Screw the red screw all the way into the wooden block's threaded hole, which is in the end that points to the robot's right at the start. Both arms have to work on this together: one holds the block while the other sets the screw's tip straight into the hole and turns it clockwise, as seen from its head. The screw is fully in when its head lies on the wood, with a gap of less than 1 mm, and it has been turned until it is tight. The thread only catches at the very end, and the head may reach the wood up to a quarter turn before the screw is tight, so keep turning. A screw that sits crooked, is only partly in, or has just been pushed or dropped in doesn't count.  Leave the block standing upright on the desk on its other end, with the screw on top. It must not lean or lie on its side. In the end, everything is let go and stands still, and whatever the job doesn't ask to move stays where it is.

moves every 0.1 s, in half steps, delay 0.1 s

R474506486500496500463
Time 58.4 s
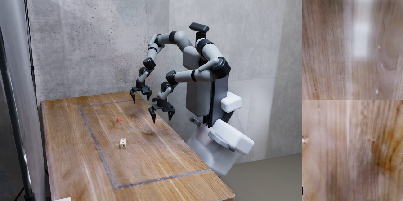C520 R484686746502600501406502466089e511600815 L514686665501600503594498533089e581599628

R449512469498492501463
R444512465499490503476
R446510461498490501500
R444512458498488501500
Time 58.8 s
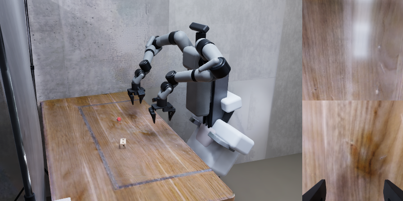C520 R475690741503600501408503461050e507603811 L514686665501600503594498533089e581599628

R441510462498490504500
R449512462498490501500
R442512459498490501500e472518461
R444510463498490501500
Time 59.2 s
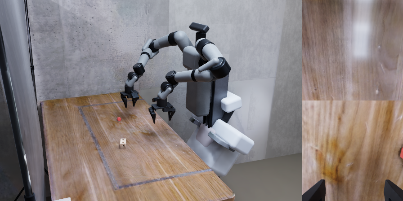C520 R462693735501600501410501455050e502607804 L514686665501600503594498533089e581599628

R449508462498490501500
R445506460498490501500
R446506461498490501500
R472506475498494501500
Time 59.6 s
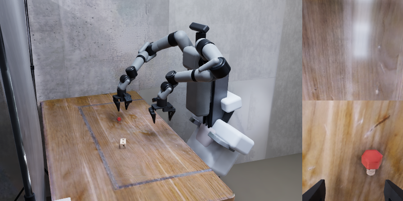C520 R451695729500600501414501450050e498611798 L514686665501600503594498533089e581599628

R478504478498494501500
R473504482
R474504479498496501500
R483506482
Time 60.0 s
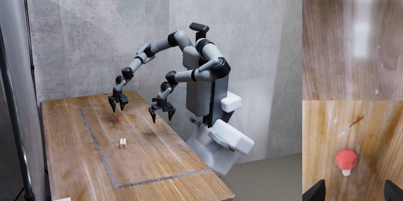C520 R446695726499600500415499447050e496613794 L514686665501600503594498533089e581599628

R487506484499496498500
R487504487
R488502489
R492504488500496500500
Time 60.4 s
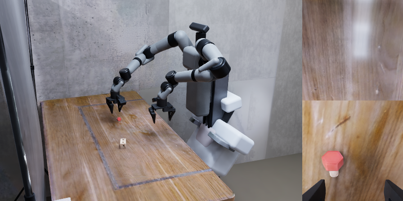C520 R443696724499600500416499446050e495614791 L514686665501600503594498533089e581599628

R493504490
R492504491
R492502491
R496500493
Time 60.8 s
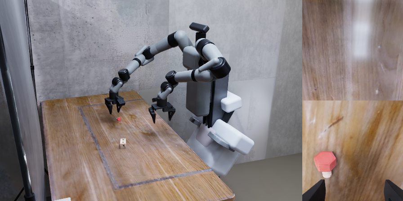C520 R442697723499600500416499445050e495615790 L514686665501600503594498533089e581599628

R500500493
R499500496
hold
hold
hold
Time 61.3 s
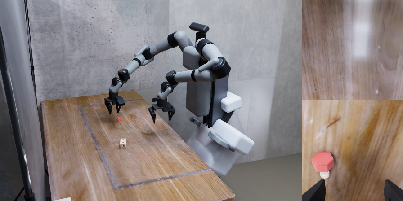C520 R441697723499600500417499445050e495615789 L514686665501600503594498533089e581599628

hold
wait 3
R518518517500502500500
R533532531500506500500
R531532532
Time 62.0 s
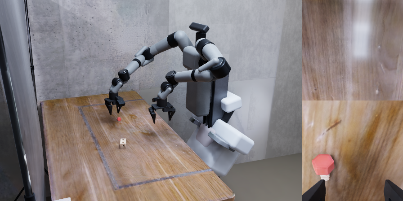C520 R444699723499600499416499445050e495616790 L514686665501600503594498533089e581599628

R523534531501506497500
R513528520
R519530514500504500500
R516526513
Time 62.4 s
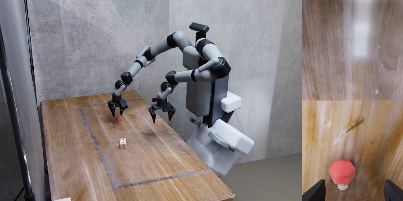C520 R447705728499600500415499447050e497618793 L514686665501600503594498533089e581599628

R510520508
R502516506
R501516504
R501516502
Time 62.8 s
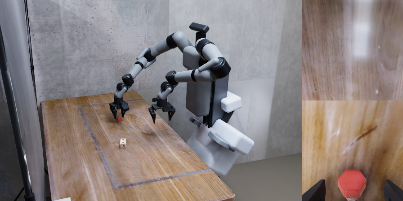C520 R449708729500600500415500448050e497619794 L514686665501600503594498533089e581599628

R501514504
R500512500
R501512497
R501510497
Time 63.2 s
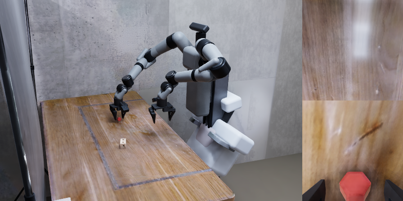C520 R448710730500600501414500449050e497620794 L514686665501600503594498533089e581599628

R502506499498500501460
R499502498498500501460
R500502500498500501463
R500502500500500500476
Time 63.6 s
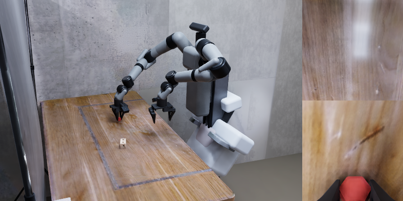C520 R448711730500600500414500449024e497621794 L514686665501600503594498533089e581599628

R502502499500500500476
R501502502500500500476
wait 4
R503480479500492500490 L477504487503504501474
R506460455500484500490 L452510471506506501474
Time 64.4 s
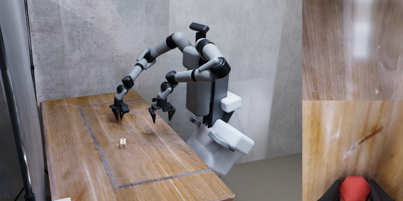C520 R448711729500600500415500448024e497621793 L513686665501600504595498531077e580599628

R507466460500484500490 L459508474504504502485
R500476445499480503490 L468510485504504499500
R503490436501476502490 L464512485506506498500e479502502
R509494427500474500490 L460510476506504501500e478500503
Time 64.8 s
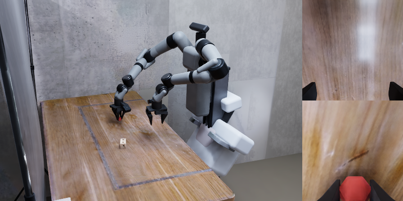C520 R450708719500600499423500437024e496620789 L505689659501600507596497529060e578600628

R506494458500448500490 L449504474507506503500
R500494488501420502490 L441508472508510502500
R494494506503448501490 L458504480506506501500
R488494510504450502490 L467512486506506498500
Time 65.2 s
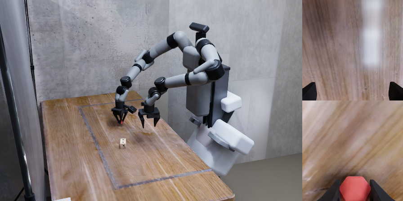C520 R453708712502600498454499411024e494620784 L494689653498599510597499525060e573602628

R492492506502424503490 L454516478507508500500
R488490503499450503490 L463510477
R489486491498448504490 L463508481504504499500
R492490491498424504490 L450514478509508499500
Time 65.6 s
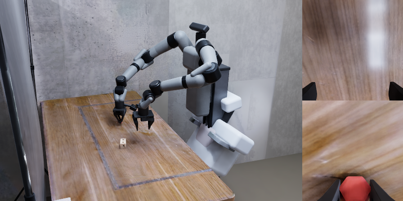C520 R452708715502600500496500400024e493619782 L487691649499599515598497521060e569606628

R493490490499448503490 L460510479504506499500
R492490491499448503490 L465510483504506499500
R491490494499424503490 L452514481507510500500
R493490490498448501490 L461510478
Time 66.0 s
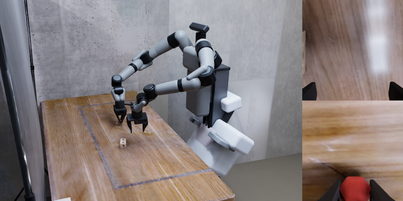C520 R451708716501600501544500410024e492620776 L477693643499598518599498517060e564610630

R498492487498448501490 L463510481504506499500
R497494492498422501490 L451514480507508500500
R500494488499448498490 L462510482504504502500
R511512488501466497490 L469510489504506499500
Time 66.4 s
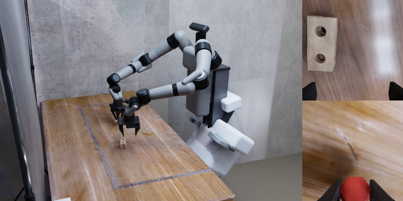C520 R449706715500600500571501430024e491622770 L470694638498598521599499514060e557615632

R506516491500472500490e501488480 L465512487506508498500
R503516493498476501490e498470479 L462510482506504501500
R493504493498486504490 L480506494
R485496495499490506490 L484510498503504498500
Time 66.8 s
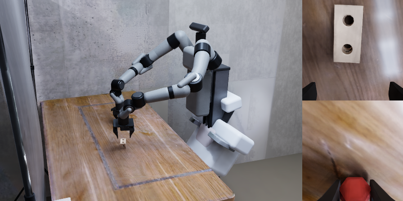C520 R452710714502600500584498445024e492622766 L463695635498597524599500511060e550619636

R492500496499486503490 L484510494503504498500
R494502494499486503490e500472478 L480506492
R494502494499490503490e501468476 L486506497503504501500
R491498494498492504490 L488506500
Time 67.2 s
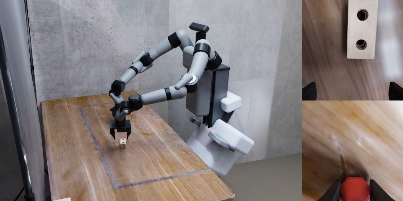C520 R450711714500600501588500452024e492619764 L459696633498597525600500509060e546621638

R496498493498494501490 L491506497
R497500495498494501490 L493506497
R497502495499492503490e502478477 L492504498502504499500
R495502496499492503490e504474473 L492502498e476492518
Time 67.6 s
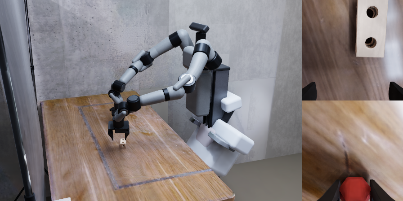C520 R450711714501600500590499456024e492617762 L457697632498597526600500508060e543621641

R497502495 L494502499e478490514
R498504494 L494498502
R498504497 L491494504
R499504496 L495496503
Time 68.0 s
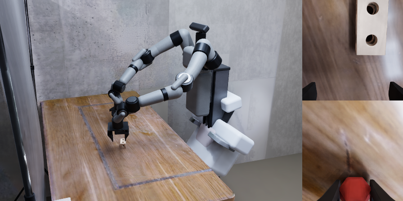C520 R450711714501600500590499457024e492614759 L457698632500596527600498507060e541621642

R499502496
R499504496 L496496501
R499504496 L497498499
hold
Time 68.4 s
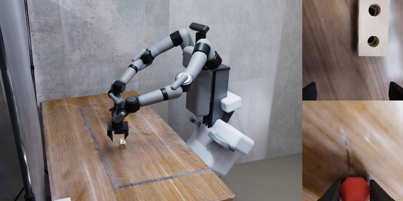C520 R450711714501600500590499457024e492614759 L457697632499596526600499507060e541621642

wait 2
R501502497499498503528
R501502497498498501528
R498502501500498500524
R499500498500500500506
